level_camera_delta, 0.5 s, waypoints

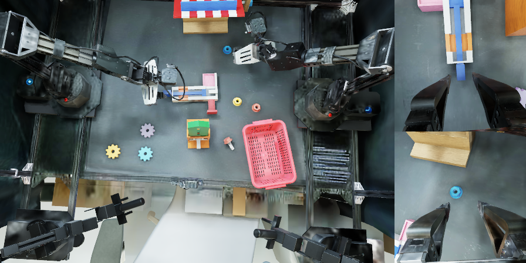R 162 963 486, -35 73 59, 93 16 34, 44. L -123 983 329, 42 91 1, 3 0 -100, 35. Camera 1048, 0 98 18, 100 0 0

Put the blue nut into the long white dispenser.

R462539521508472483499 L500500500500500500499
